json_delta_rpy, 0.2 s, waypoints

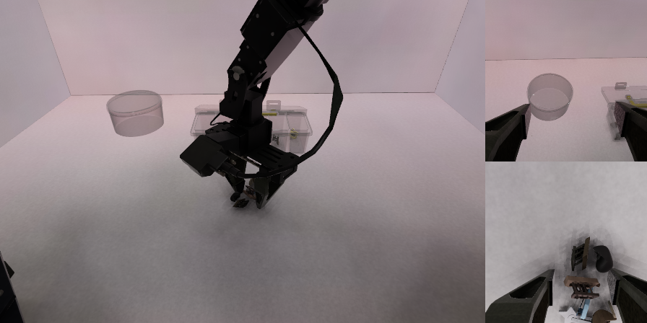R 253 6 18, 1 1 -100, 68 73 1, 42. L 270 268 335, 90 -12 -42, -9 -99 10, 69. Camera -101 11 337, 81 1 -59, 1 -100 -1

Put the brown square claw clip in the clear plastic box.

{"right": {"position": {"x": -0.9, "y": -2.5, "z": -5.9}, "rotation": {"roll": -0.6, "pitch": 0.4, "yaw": 0.0}, "grip": 0.41}, "left": {"position": {"x": 0.0, "y": 0.1, "z": -0.1}, "rotation": {"roll": 0.1, "pitch": 0.0, "yaw": 0.0}}}
